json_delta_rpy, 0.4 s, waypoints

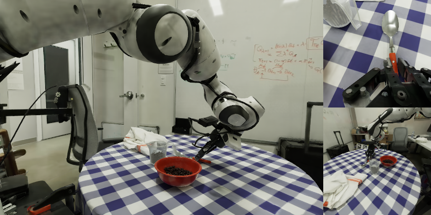R 709 -22 18, -5 67 -74, 100 7 0, 15. Camera 30 -392 306, 75 65 -9, 66 -75 1

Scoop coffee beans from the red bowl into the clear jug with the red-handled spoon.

{"arm": {"position": {"x": 3.5, "y": 2.4, "z": 1.7}, "rotation": {"roll": 1.5, "pitch": 0.4, "yaw": -1.5}, "grip": 0.00}}
